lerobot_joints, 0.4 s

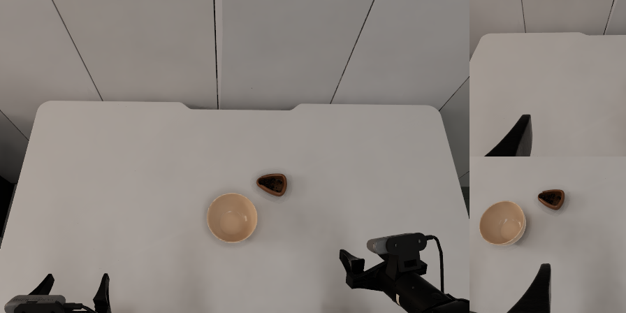R joints 9 31 -39 8 60 3, 153 -250 320, 63 26 -73, 17 -97 -20, 76. L joints -6 0 -26 -4 60 4, 114 298 300, 88 -3 -47, -2 -100 3, 100. Camera 24 14 1043, 42 -3 -91, -2 -100 2
{"right_j1.pos": 9.0, "right_j2.pos": 31.2, "right_j3.pos": -39.3, "right_j4.pos": 7.5, "right_j5.pos": 59.9, "right_j6.pos": 3.4, "right_grip.pos": 76, "left_j1.pos": -5.6, "left_j2.pos": 0.4, "left_j3.pos": -26.0, "left_j4.pos": -3.9, "left_j5.pos": 59.6, "left_j6.pos": 3.8, "left_grip.pos": 100}

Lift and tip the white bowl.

{"right_j1.pos": 12.4, "right_j2.pos": 54.2, "right_j3.pos": -51.2, "right_j4.pos": 9.3, "right_j5.pos": 60.9, "right_j6.pos": 6.5, "right_grip.pos": 59, "left_j1.pos": -5.6, "left_j2.pos": 0.4, "left_j3.pos": -26.0, "left_j4.pos": -3.9, "left_j5.pos": 59.6, "left_j6.pos": 3.8, "left_grip.pos": 100}
